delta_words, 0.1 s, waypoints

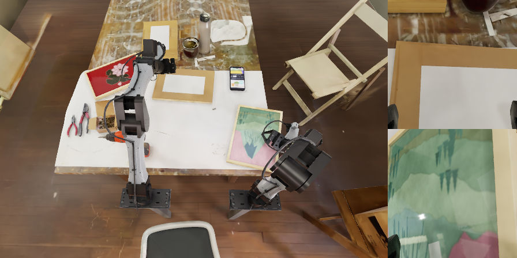R 339 895 414, -34 66 67, 79 59 -18, 93. L -158 782 752, 23 74 63, 97 -21 -10, 94. Camera 933, -2 89 46, 100 2 0

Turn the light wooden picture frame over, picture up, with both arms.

R right 21 up 9 near 3 tipaway 2 ccw 1 tipleft 2 close 1 L left 38 down 62 away 35 tipright 2 open 1
